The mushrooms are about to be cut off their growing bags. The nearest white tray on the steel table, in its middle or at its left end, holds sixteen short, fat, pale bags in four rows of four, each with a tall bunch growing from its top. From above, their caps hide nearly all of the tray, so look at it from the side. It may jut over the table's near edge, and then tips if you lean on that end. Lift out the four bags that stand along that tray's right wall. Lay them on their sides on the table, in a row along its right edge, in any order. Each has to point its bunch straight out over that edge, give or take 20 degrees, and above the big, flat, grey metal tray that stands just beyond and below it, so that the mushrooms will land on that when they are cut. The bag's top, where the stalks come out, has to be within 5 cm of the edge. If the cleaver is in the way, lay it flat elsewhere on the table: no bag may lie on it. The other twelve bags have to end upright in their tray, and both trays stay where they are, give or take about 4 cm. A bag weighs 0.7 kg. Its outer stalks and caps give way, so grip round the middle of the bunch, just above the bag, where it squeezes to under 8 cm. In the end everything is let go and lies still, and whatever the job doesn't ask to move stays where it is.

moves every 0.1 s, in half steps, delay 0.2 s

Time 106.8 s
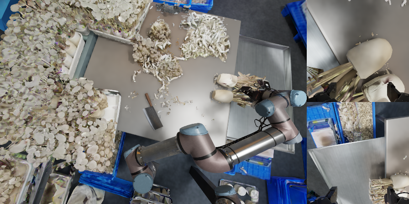C579 R674651191520587545408501539087 L655719303485595529428469563088

L500500500
L496500502
L481498508500494500500
L460496518502486502500
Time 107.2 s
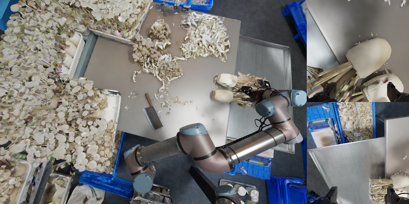C579 R674651191520587545408501539087 L655718303485595529428469563088

L431494531504476504500
L400490542507464505500
L366486551509454507500
L333482559511444507500
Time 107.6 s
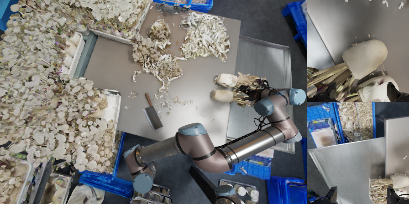C579 R674651191520587545408501539087 L651717305483594529425469559088

L301478562515436509500
L271476561517428510500
L242474557521422512500
L295480540517438510500
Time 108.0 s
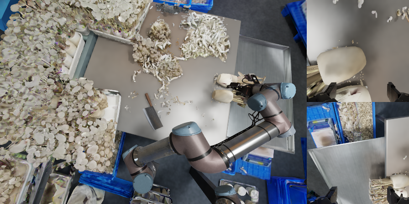C579 R674651191520587545408501539087 L632715312474592528416464540088

L278480534521434512500
L255478524523430514500
L216476516528420515500
L268482509523436512500
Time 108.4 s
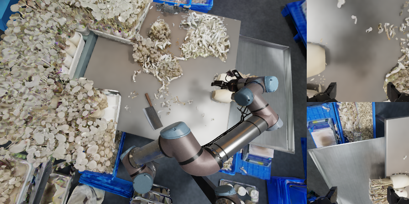C579 R674651191520587545408501539087 L605711319462589526410458511088

L246482495527432513500
L225482481532428517500
L279486479525442514500
L250486466530436517500
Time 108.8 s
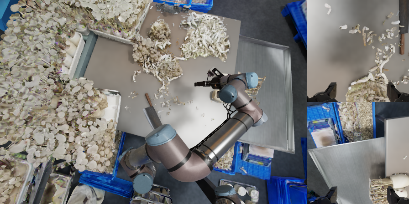C579 R674651191520587545408501539087 L574708320450583523414454479088

L228486448534430519500
L280492453528444515500
L253492436532438517500
L235494417536436521500
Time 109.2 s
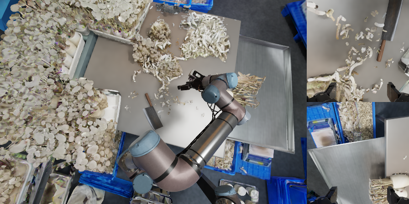C579 R674651191520587545408501539087 L543706317439577517427453451088

L286496429530448517500
L266498408534444521500
L254500391536442523500
L304502409530454519500
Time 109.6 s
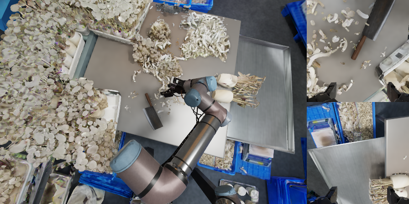C579 R674651191520587545408501539087 L514705309430570511445456429088

L288504390534450521500
L281508373536450523500
L327508396530460519500
L317510379532458521500
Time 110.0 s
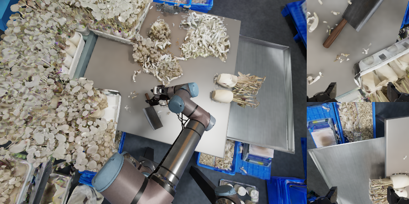C579 R674651191520587545408501539087 L488705297422563504466464413088

L316514367534458523500
L309516352537456525500
L308518342537456525500
L322520343535460525500
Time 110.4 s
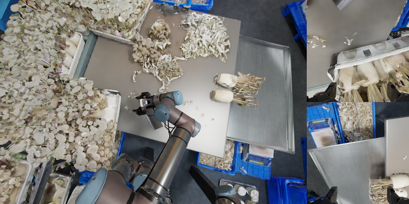C579 R674651191520587545408501539087 L465705283417556498485475404088

L341522351532464523500
L364522365528468521500
L388520382524474518500
L412518404519480514500
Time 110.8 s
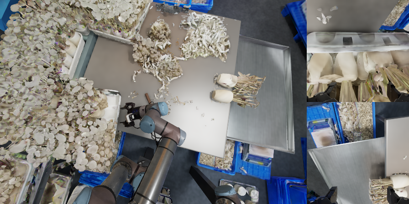C579 R674651191520587545408501539087 L443707265413548491504489401088

L439514430513486511500
L461510456509492507500
L479506474505494506500
L488504485
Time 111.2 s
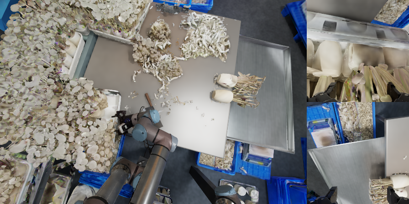C579 R674651191520587545408501539087 L432709253411543487513498401088

L495504492
L497502494
L498502496
hold
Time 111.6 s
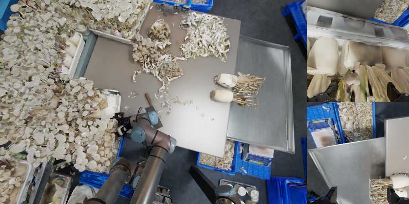C579 R674651191520587545408501539087 L430709250410542486515500401088

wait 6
L490504499
L480508496
L469510493
L461512492
